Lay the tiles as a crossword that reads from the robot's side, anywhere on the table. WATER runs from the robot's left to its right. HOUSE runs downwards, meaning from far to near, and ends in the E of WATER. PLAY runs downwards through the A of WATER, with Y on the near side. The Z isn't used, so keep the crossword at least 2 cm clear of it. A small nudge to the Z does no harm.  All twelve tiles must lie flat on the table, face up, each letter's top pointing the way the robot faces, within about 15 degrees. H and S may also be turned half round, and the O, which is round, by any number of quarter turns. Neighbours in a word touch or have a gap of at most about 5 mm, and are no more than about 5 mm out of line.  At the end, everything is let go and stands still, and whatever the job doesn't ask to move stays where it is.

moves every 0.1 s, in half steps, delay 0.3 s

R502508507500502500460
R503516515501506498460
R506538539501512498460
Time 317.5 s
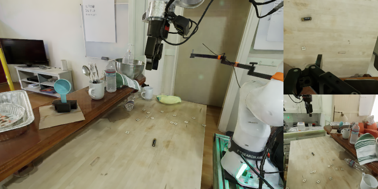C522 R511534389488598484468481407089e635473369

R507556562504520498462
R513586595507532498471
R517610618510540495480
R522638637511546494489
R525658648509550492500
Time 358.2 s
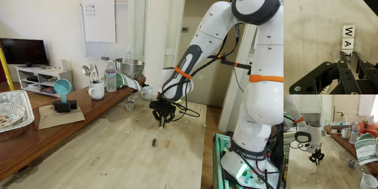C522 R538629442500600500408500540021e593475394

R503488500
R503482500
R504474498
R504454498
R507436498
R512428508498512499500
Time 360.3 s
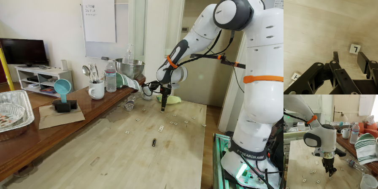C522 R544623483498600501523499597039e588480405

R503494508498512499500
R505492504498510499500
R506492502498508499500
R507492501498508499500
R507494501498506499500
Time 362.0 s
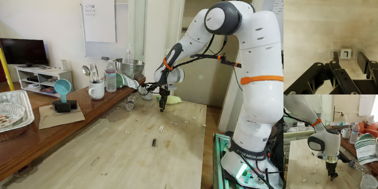C522 R544626488499600500539500592039e584483409

hold
R501508498
R501514498500502500500
R501518498
R501522498
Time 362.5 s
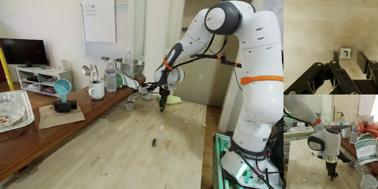C522 R545626488500600500538500592039e584483408

R500522500
R499522502
R496520505
R495518506
R495516506
R493516508
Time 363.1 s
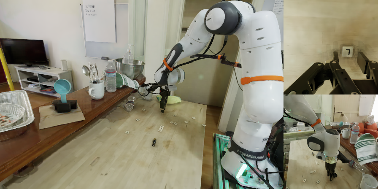C522 R545627486500600499538500592039e584483409

R493514508
R493514508
R493512508
R492508506
R492502503
R495498503
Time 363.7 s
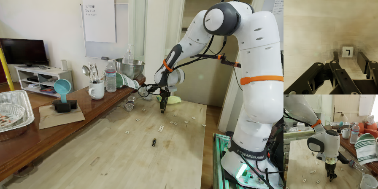C522 R546629487501600500539500592039e583484409

R497498503
hold
hold
hold
hold
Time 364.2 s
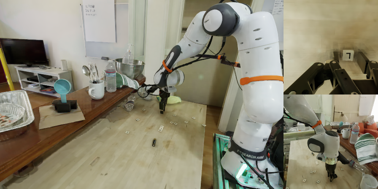C522 R545629487500600501540500592039e582485409

hold
R503500500498498499462
R500500500498500499462
R500500500498500499465
R500500497498500499474
R501502496498500499483
R501500496498500499484
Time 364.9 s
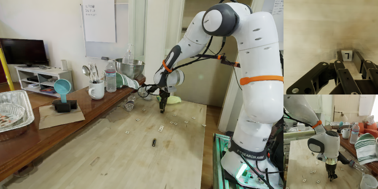C522 R545629488500600501539499592022e582485410

R501494496498500499484
R501486496
R501466496
R501444496
R501428490500490500490
R503416484501482498490
R502428470501460498490
